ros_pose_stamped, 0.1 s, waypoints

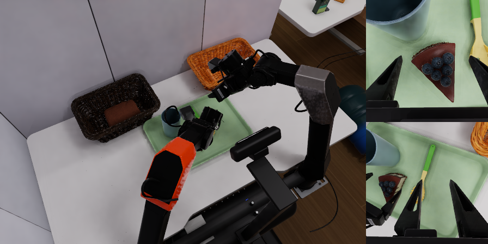R 371 -126 158, 50 33 -80, 34 -93 -16, 36. L 311 8 63, 59 -6 -81, -9 -100 1, 91. Camera -119 271 970, 46 -25 -85, -48 -88 0
right_pose: {position: {x: 0.3711, y: -0.1256, z: 0.1578}, orientation: {x: -0.938, y: -0.142, z: -0.289, w: 0.130}}
right_gripper: {position: 0.0362}
left_pose: {position: {x: 0.3111, y: 0.0077, z: 0.0634}, orientation: {x: 0.949, y: -0.042, z: 0.311, w: 0.017}}
left_gripper: {position: 0.0914}

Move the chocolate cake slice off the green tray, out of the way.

right_pose: {position: {x: 0.3709, y: -0.1249, z: 0.1581}, orientation: {x: -0.936, y: -0.145, z: -0.292, w: 0.131}}
right_gripper: {position: 0.0356}
left_pose: {position: {x: 0.3161, y: 0.0097, z: 0.0296}, orientation: {x: 0.951, y: -0.039, z: 0.307, w: 0.015}}
left_gripper: {position: 0.0924}
